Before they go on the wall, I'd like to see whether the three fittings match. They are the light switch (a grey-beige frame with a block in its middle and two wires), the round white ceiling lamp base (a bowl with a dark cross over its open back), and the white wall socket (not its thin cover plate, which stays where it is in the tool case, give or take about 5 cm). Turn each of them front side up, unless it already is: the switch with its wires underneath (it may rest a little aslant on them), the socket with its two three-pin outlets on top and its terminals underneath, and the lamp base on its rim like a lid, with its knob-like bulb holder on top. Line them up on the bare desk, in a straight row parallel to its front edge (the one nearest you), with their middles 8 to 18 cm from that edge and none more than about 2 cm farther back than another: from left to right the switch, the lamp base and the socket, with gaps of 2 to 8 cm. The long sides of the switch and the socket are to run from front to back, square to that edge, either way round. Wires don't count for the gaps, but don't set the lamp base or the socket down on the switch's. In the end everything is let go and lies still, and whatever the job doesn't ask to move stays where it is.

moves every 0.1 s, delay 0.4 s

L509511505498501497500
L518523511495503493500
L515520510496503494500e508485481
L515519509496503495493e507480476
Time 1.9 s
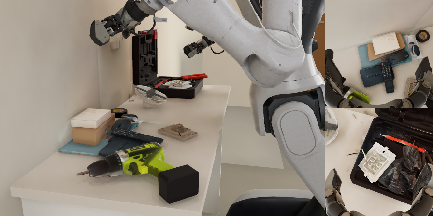C516 R523551646419558495493500600121e640539611 L459518487429560538548501588121e564526441

L519525509493503493493
L523531514494504491495
L516520510496503494500e501483484
L516520510496503494500e500478481
L519525510493504493500
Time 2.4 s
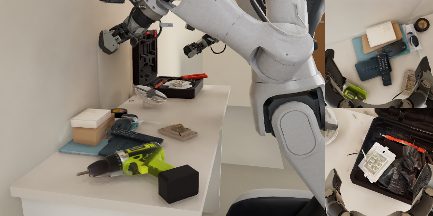C516 R523551646419558495493500600121e640539611 L466527491436568537551502586117e567522435

L524530514494504492500
L516519510496503495500e495485490
L515519510496503494492e492481488
L519524509494503493492
L523528513494504492494
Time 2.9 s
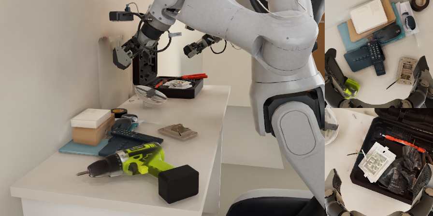C516 R523551646419558495493500600121e640539611 L475539496448578533556503583114e567515429

L515518510496503495500e489489496
L514518510496503495495e486487496
L518523510494504493500
L522528513494504491500
L514518510496502495500
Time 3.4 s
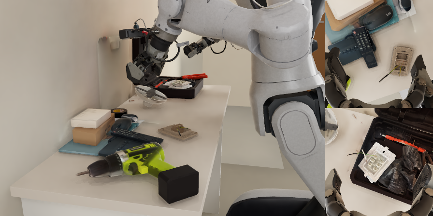C516 R523551646419558495493500600121e640539611 L484551502459586529561502579107e563511427

L514518510496502495500e486496502
L518523511495503493500e483496504
L521527512494504492500
L514518509496503495500
L511521509497502496493
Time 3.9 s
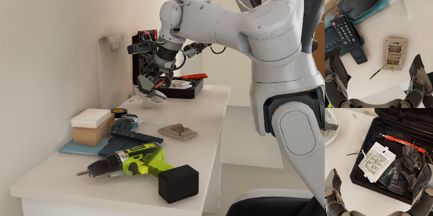C516 R523551646419558495493500600121e640539611 L493561507470592524565502576103e558511429

L510526507497502496493e489500506
L514528508497502495495e488498505
L509522504497502497500
L505512503
L501510501
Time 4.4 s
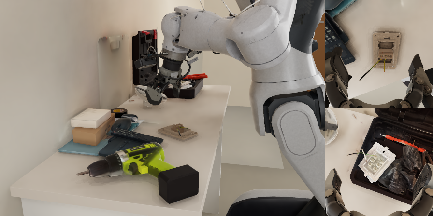C516 R523551646419558495493500600121e640539611 L501572512480596518568501573099e553513432

L499512500e494496500
L501514500e493495500
L500511498
L500508499
L500507499
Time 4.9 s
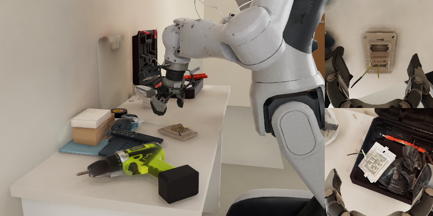C516 R523551646419558495493500600121e640539611 L504581514484597516570500572096e550513434

L501507500
L501508500e494496501
L501508500e493495501
L499504498
L499501498
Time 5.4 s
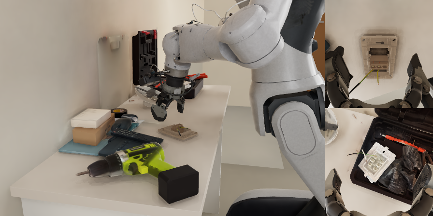C516 R523551646419558495493500600121e640539611 L504585513484598516570500572096e549512434

hold
hold
hold
hold
L500503499499500499500
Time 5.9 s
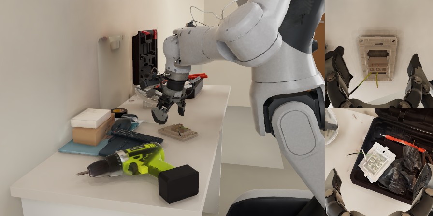C516 R523551646419558495493500600121e640539611 L504588513485598516570500571096e548511434

L500506499
L501507500
L501505500
L502506499
L502507499
L502508499
L502506500e497498500
L502506500e497497500
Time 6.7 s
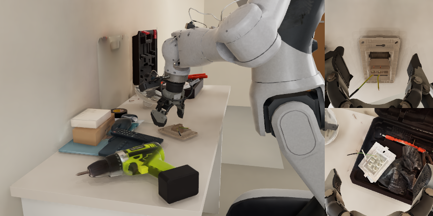C516 R523551646419558495493500600121e640539611 L504590513485598515570500572096e547512435

L500506499
L500505499
L501505500
L501506501
L502506500
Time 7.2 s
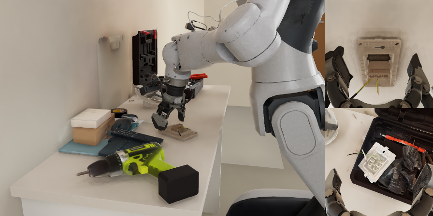C516 R523551646419558495493500600121e640539611 L504593513485598515570500571096e547512435

L502506500
L502506500
L502506501
L502505501
L502505500
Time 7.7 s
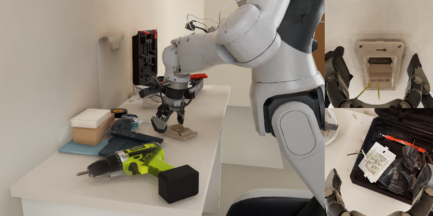C516 R523551646419558495493500600121e640539611 L504595512485598515570500572096e547512435

L502505500
L502506500
L502506501
L502506500
L500500500
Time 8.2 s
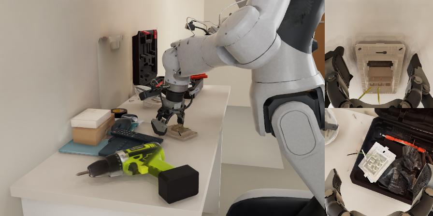C516 R523551646419558495493500600121e640539611 L504597512485598515570500572096e547513435

L500500500
hold
hold
L500497501
L500495501
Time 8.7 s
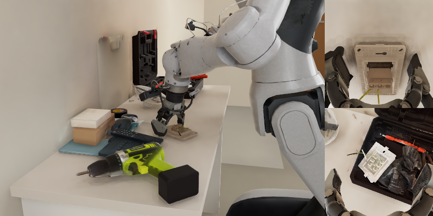C516 R523551646419558495493500600121e640539611 L504598512485598515570500571096e547513436

L499496501500500501460
L499498500500500501460
L500499500500500501460
L500499500500500500460
L501500500500500500460
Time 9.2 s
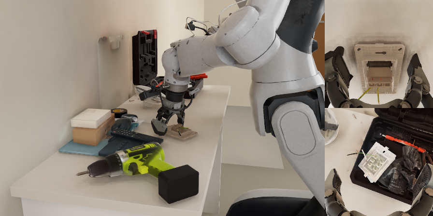C516 R523551646419558495493500600121e640539611 L504597513486598515570500571090e547513436

L501500500500500500460
hold
hold
hold
hold
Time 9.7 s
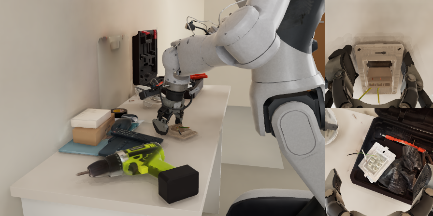C516 R523551646419558495493500600121e640539611 L504596513485598514570500571075e547513435

R499499491499495502500 L500485500
R497497482497491503500 L500470500
R498499487498494502500 L497475501
R498499486498493502500 L497474503503501502490
R497498480497490503500 L500469503504501502490
R497498478497489504500 L499462503504502504490
R498500486498493502500 L499476502503501502490
R498499481497490502495 L501479505508503505490
R496496471496485505495 L503476509513506509490
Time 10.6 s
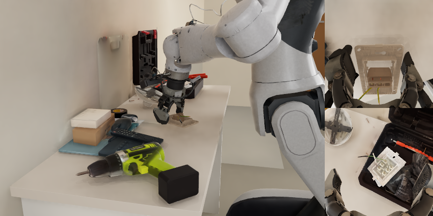C516 R522549638417553482481503598121e641539613 L505585513484597517570499571075e547508432

R494495466496483506495e502493523 L506474509514507510490
R494496465496483506500e501492528 L507476509514507509490
R496498464496482505500 L507476509514507509490
R496497465495482505500 L507477508514507509490
R495495466495482506500e488495527 L507477508514507510490
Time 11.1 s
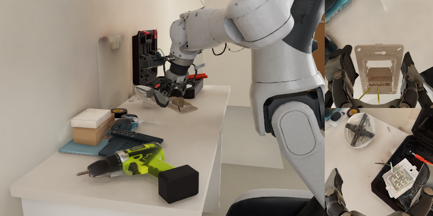C516 R520547626419545462460506592117e640538617 L505571517475591533575497566075e551499425

R494495466496482506500e486494530 L507477508514507509490
R496497465496482505495 L508477509514507509490
R495495465495482506495 L507477508514507509490
R494494466495482506495e476487539 L508478508514507509490
R494496466496482506500 L507479508514507509490
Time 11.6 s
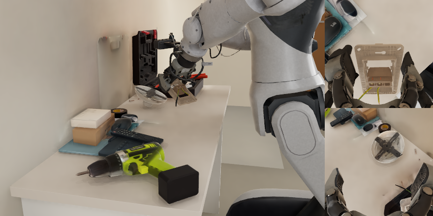C516 R518544607431532435433508574115e637536629 L507558523466573559584495555075e557483418

R496499467498482505500 L507479509514507509490
R497498467497482505500 L506479508514507509490
R496497467497482506500e452472538 L506479508514507509490
R495498468498482506500e446473530 L505479508514506509490
R495498469498482506494 L506478509515506509490
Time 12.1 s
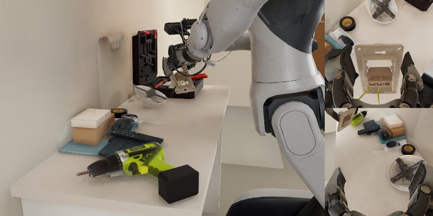C516 R516541591450519416415505552109e627532644 L510546528464550579590497543075e559471416

R494496468497482507494 L506478510515507509490
R493494466496482507495 L505478510515507509490
R493494468497483506500 L504478509514506509490
R494496479499489504500 L502487505508504506490
R495497483499491504500 L501489505507503505490
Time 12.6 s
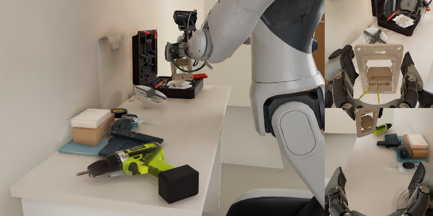C516 R515539571480507402402497520106e601520659 L513532534469517594595505531075e559473416

R497497482497491504500 L502487505508503505490
R497497481498491503500 L502487505508503505490
R497497484498492502500e473490490 L501489504507503504490
R498499491499495502500 L499494503504502502490
R498500493500497502500 L499495502503501502490
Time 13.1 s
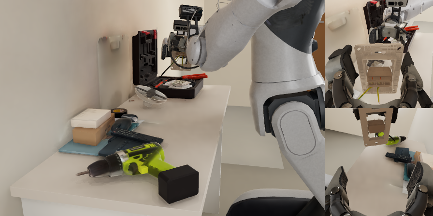C516 R513536559503500400401489497103e580514657 L515523537477495597596512524075e559481417

R498499493500497501500 L500494502503501503490
R498498492499496501500e483488495 L500494502503501503490
R499499493499496501500e482484496 L499494502503501502490
R499501494500496501500 L499494502503502502490
R498499493500497502500 L500494502503502502490
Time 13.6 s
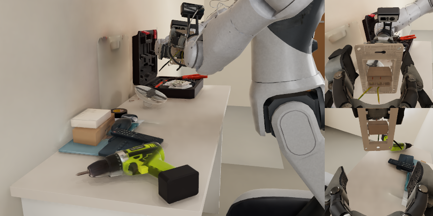C516 R512535554513498401402485488103e570511652 L516519539481485597597515521075e559485417

R499499493500497501500 L499495502503501502490
R499499496e490490497 L500497501
Re493490500
hold
hold
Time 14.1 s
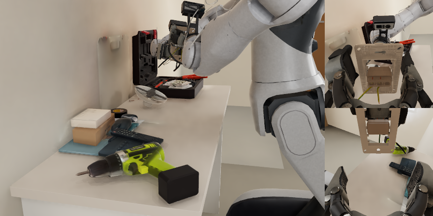C516 R512535550519497402403483482103e563508650 L517516540484480597597517519075e559488418

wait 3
R503500491
R506499482
R509498475
R508497475e490493494
R507498478e488490494
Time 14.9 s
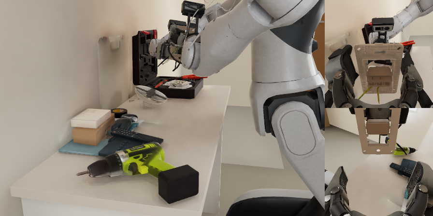C516 R511535549520497402403483481103e561506649 L517516540485479596597518519075e559489418

R507501483
R505500488500499500500
R504499490
R503500491e492492496
R503500492e491489496
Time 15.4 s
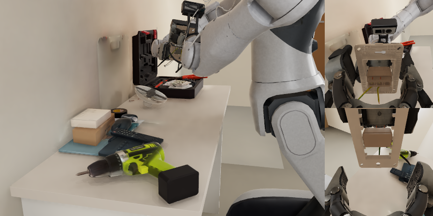C516 R514534539519496402403483481103e558504646 L517516540485479596597518519075e559489418

R504500493
R503499493
R503499493
R503499494
R502500496500499500460e495494497
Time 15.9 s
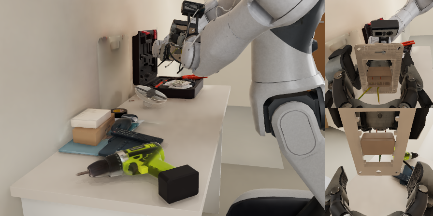C516 R515534535520496402403484481103e555502645 L517516540485479596597518519075e559489418

R501500498500499500460e495494498
R500501499501500500460
R501500500500500500460
R501500500500500500460
R501500500500500500460
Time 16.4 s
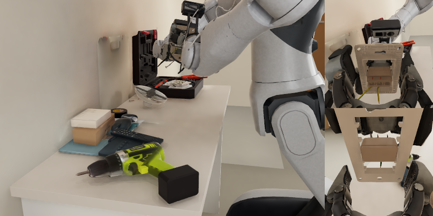C516 R516534532520496402403484481086e554501644 L517516540485479597597518519075e559489418

hold
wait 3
L499500500500500500518
L499500500500500500518
L499500500500500500516
hold
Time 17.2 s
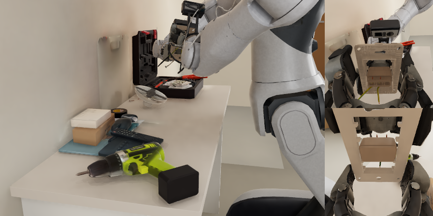C516 R516534532520496402403484481080e554501643 L517516540485479597597518519075e559489418

hold
hold
hold
R496502512501499501490 L503504487
R493504524503498502490 L505507473
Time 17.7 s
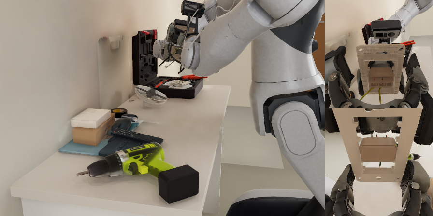C516 R516534532520496402403484480080e554500644 L516516540485479596596518519091e559488418

R492509519507497505490 L505511464
R494512507510495508490 L505512463
R497509499508495507490e488483492 L505511470
R498508496508495507490e487481490 L499509470498496499500
R499511496511494509490 L494506467499494499500
R498509495509495508490 L494506470499495499500
R498509495509495507490 L491505471499494499500
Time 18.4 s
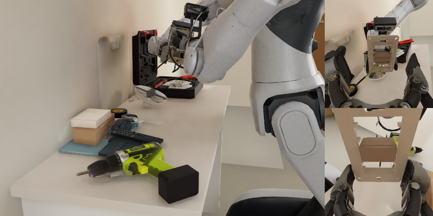C516 R514538538526508404406478473080e552497644 L518518526485477596596518519091e559478416

R499512496510494508490 L486503469499492499500
R498509496508494507490e488482486 L487503473499493500500
R498510495510494508490e487479483 L487503473499493500500
R498514494513492510490 L485502470499492499500
R498514493514491511490 L491503480499495499500
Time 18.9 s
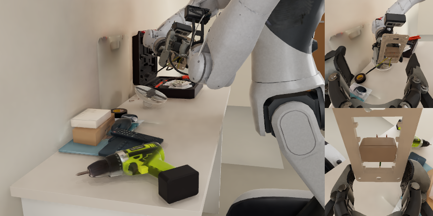C516 R514544536532527409413472461080e547490639 L514519511475478594594518529091e559469416

R498515493514492511490 L499503493
R498515493514492512490 L502502499
R498514493513491511490e490478474 L502501500
R499514493513491511490e490477471
R498515494514491512490
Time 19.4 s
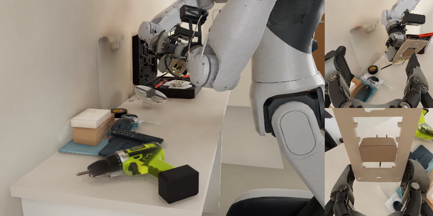C516 R513551534536550421423468444080e542482630 L508520500465479591591518538091e559464416

R498515494514491511490
R499515493514491511490
R498515493514492511490
R499514493514492511490e498483465
R498514493514491511490e499483462
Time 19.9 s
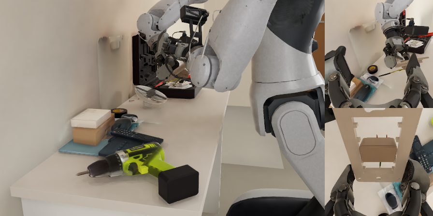C516 R511559531533574441439469427080e538473619 L508520500465479591591518539091e559464416

R497515495514490512490
R497515494514491511490
R498515494514492511490
R498515492514492511490
R498515493514491511490
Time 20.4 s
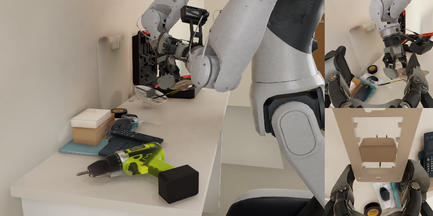C516 R510567529524591466456479413080e536467604 L508520500465479591591518539091e559464416

R499524493511492509490
R500532494508494507490
R501529497506496504490
R502525498503498502490
R502522498
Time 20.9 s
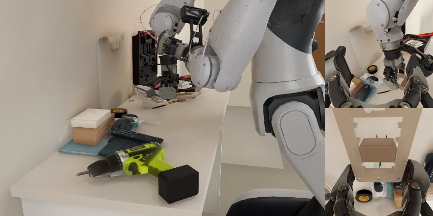C516 R508575526508599491472494404080e538468589 L508520500465479591591518539091e559464416

R503520498
R502516499
R502511499
R501509500
R501508500
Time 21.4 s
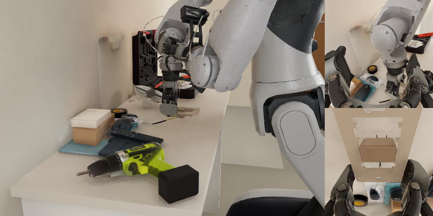C516 R508587525502600498477499403080e538478583 L508520500465479591591518539091e559464416

R501508500
R501507500
R501507500
R501507500
R501506500
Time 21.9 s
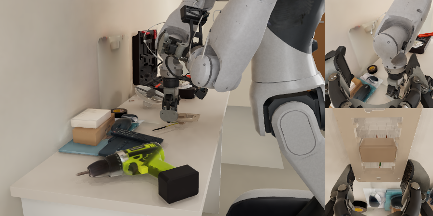C516 R508592525502600498476499403080e539483582 L508520500465479591591518539091e559464416

R501504500500500499520
R501502499500500499520
R501501499500501500518
R502500499
hold
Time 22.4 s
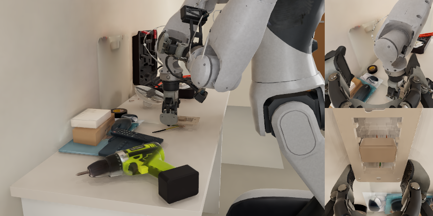C516 R508595525502600498476499403081e539485582 L508520500465479591591518539091e559464416

hold
hold
hold
hold
hold
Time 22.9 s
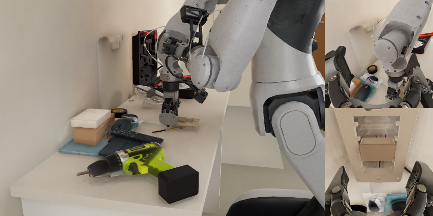C516 R508595525502600498476499403099e539485583 L508520500465479591591518539091e559464416

hold
R500487500
R500473500
R497462506498501503500
R496458514497503505500
R497471527495505507491
R497484534492507509491e497472549
R500493533493506507493e500475538
R498494537495506508491
R498495537494507509492
